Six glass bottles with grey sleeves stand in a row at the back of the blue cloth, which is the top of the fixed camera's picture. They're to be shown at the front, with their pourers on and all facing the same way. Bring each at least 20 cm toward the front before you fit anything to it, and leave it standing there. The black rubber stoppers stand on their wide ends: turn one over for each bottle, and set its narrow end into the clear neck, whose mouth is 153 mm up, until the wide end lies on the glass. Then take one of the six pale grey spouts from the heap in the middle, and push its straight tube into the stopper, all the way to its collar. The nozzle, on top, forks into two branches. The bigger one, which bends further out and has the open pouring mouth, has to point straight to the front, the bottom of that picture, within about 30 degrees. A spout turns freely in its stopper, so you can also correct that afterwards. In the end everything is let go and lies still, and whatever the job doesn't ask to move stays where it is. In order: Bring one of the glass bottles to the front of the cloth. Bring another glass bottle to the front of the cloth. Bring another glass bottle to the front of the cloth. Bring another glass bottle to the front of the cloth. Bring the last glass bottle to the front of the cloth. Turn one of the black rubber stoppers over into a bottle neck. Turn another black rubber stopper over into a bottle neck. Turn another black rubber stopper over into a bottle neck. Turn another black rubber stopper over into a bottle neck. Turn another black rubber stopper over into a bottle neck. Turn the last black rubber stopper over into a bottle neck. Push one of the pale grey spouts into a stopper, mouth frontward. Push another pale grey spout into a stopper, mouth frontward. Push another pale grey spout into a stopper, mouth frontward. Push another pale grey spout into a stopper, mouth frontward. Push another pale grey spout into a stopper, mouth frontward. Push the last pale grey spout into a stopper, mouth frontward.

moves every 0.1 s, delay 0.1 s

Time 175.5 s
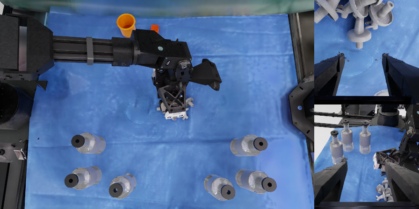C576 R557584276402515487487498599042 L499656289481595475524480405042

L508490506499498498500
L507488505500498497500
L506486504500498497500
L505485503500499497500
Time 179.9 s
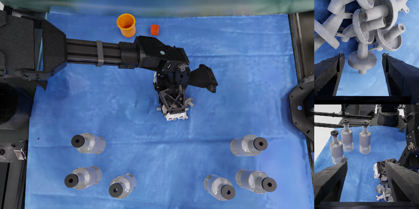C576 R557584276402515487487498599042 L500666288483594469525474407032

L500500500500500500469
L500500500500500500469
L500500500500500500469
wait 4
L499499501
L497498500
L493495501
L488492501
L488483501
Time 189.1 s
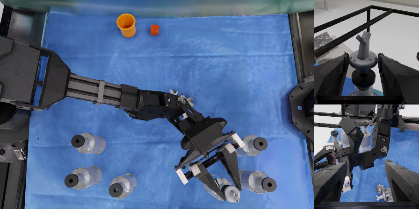C576 R557584276402515487487498599042 L536622232552501415415499448032

L500501501
L500501501
L500504501
L500507501500499501490
L500509500500500502490
L500506500
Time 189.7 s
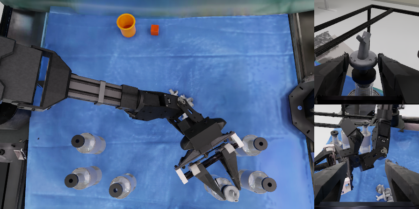C576 R557584276402515487487498599042 L536624232553502415415499447032

L500507500
L500507500500500499490
L500508500
L499507500
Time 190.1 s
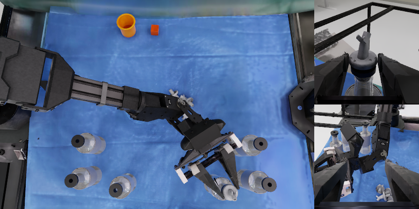C576 R557584276402515487487498599042 L537627233553502415415499447032

L499507500
L499507500
L499507500
L499504500
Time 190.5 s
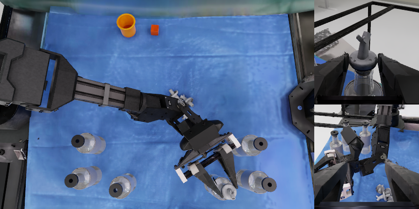C576 R557584276402515487487498599042 L537629233553502415415499447032

hold
L499502500
L500503500
hold
L500502500
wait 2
R492512503498502493500 L500500500500500500514
R483524507495506485500 L500499500500500500512
R478531510493508481500 L500498501500500500510
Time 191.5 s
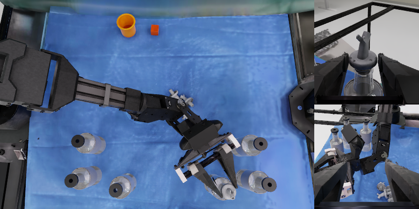C576 R555589276403523488488502599042 L536630232553502415415499447042

R477530512494510480500 L500495502
R478529513494511481500 L496485508
R478529512495511481500 L492476513
R478528512496511482500 L484465519501499503500
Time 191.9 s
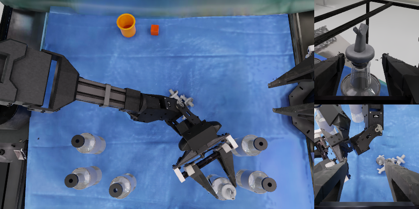C576 R547601279411546496502511599042 L534631233552504414414498448042

R478527512497511483500 L477458523503499506500
R485517510498508489500 L481465518503499505500
R486515509499508490500 L476472515505499507500
R484516510498510490500 L469477513506498511500
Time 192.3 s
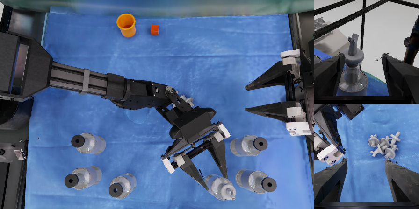C576 R540610282422562503514513598042 L527623238551512415415491448042

R485516509499509490500 L470477513506498510500
R485516509499509491500 L469478514507497509500
R484516509500510491500 L467479515508496509500
R483516509500510491500 L466479516508495509500
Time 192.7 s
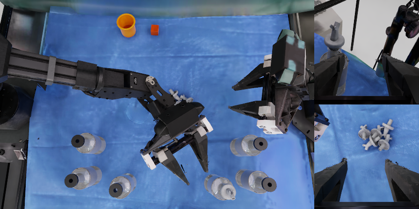C576 R535619285432573511528512595042 L515619242549527418418483445042

R483517508501510491500 L465480516508494508500
R483517508501510492500 L464481517509493507500
R483518508501510492500 L463482517509493507500
R488509505501507495500 L475486512506495504500
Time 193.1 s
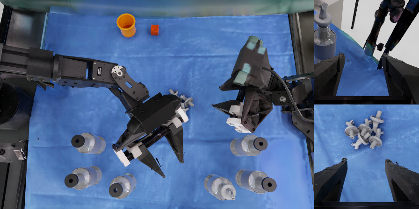C576 R529628288445581519542507591042 L502614246550542424424480438042

R487509505502507496500 L475488512506494503500
R485513506503509496500 L470488514506492503500
R482517508503511494500 L465484516508490503500
R487509506503507496500 L476488511506493501500
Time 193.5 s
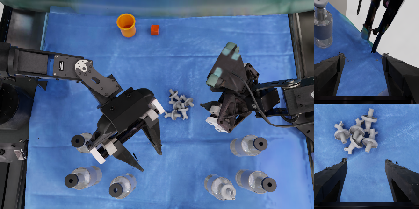C576 R524635290454585526552502585042 L491611250553550432430481431042

R486509507503507497500 L476489511505493500500
R483513508504510498500 L471490512505491500500
R480518509505512497500 L465487513507490499500
R485509506504507498500 L475491509505493499500
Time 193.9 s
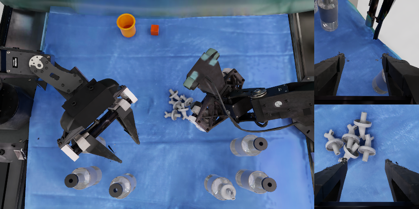C576 R519643292464587534562495578042 L481607255559555441438485423042

R485509506504507499500 L475491509504493497500
R483511508505510500500 L472491512504491496500
R480516509507512500500 L467488514504489495500
R485507507505508501500 L477492509503492496500
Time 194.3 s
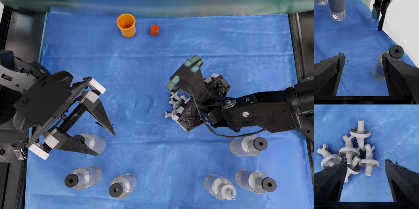C576 R514651294472586543571489570042 L470603258567555450445492417042

R488502505504505501500 L477492509503493494500
R490500505504504502500 L473492511502491492500
R490500505504505503500 L469489513502490491500
R492495503503503503500 L480493509501493493500
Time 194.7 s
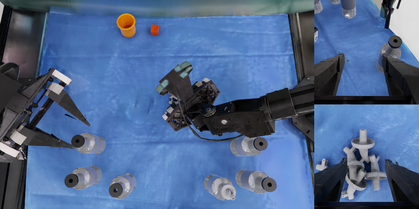C576 R511656296475584548575486565042 L460599262576550459453499412042

R495490502502501503500 L484495508501495493500
R497488502 L486496508499495493500
R498488501 L485495508499495493500
R498488501 L489496507499495494500
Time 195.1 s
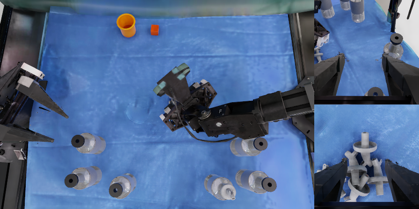C576 R510657296476584549575485564042 L452597264582543463458503409042

R498487501 L492497505499496495500
R498488501 L494499503499497497500
R498489501 L496500503499497497500
R498492500 L497499503499498497500
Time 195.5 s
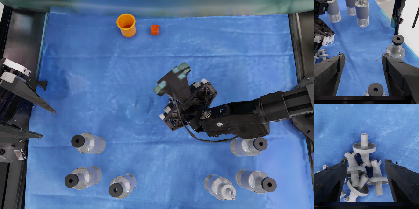C576 R510655296474583549576485564042 L448596266586538466461505408042

R499496500 L497499503499498497500
L497499504499497497500
L499499504499497498500
hold
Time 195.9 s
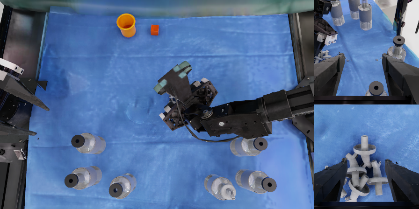C576 R509654296474583549576486564042 L446595267588534467463506407042

L503501500
L504501500
L504501500
L504502500
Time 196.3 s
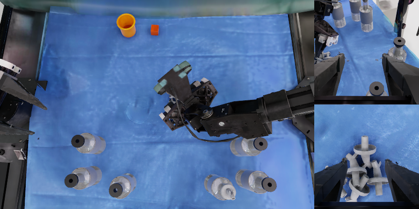C576 R509654296474583549576486564042 L446594267589533467464506407042

L503501500
hold
hold
hold
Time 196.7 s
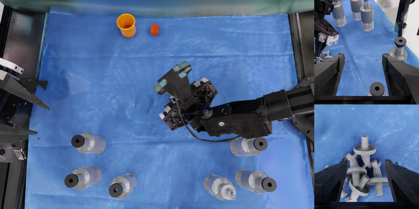C576 R509654296474583549576486564042 L447595267589534468464506407042

hold
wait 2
R500503501
R499506503499499501500
R499508503
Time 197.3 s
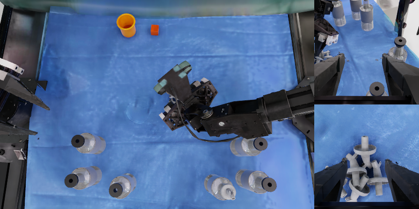C576 R508654296472583549576488564042 L447595267588534468464506407042

R500511505499499501500
R503514507500500500500
R505516510500500500500
R506516509
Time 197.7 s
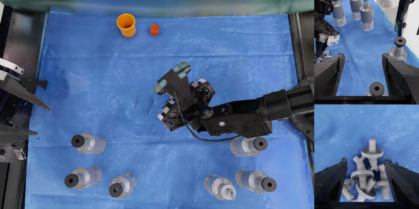C576 R507655296468582547575491566042 L447595267589534468464506407042

R505516509
R505516509
R505518510500500498500
R505518510
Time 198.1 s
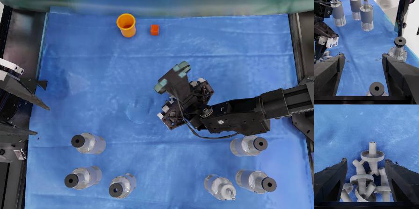C576 R506657297467582547574492566042 L447595267589534468464506407042

R505517510
R505516509
R505516509500501497500
R505516509
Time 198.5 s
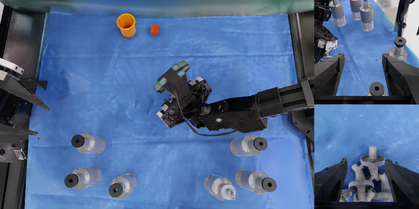C576 R506659298466582547574493567042 L447595267589534468464506407042

R504516509
R503516510
R503514508
R503512509
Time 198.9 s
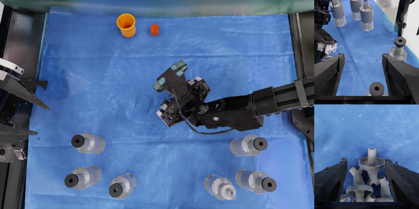C576 R505662300467582547574492567042 L447595267589534468464505407042

R502512508
R502511507
R502508506
R502506505
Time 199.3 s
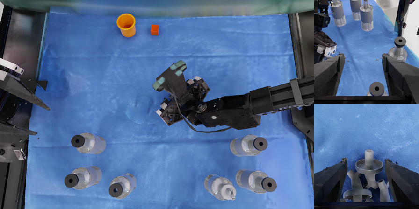C576 R505664300467582547574492567042 L447595267589534468464505407042

R502506505
R502506505
R502506505
R502505504
R501504502
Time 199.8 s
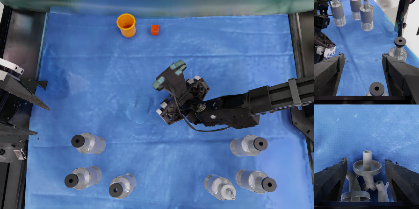C576 R506665301468582547574491566042 L447595267589534468464505407042

R501502501
hold
hold
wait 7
R500500500499500500460
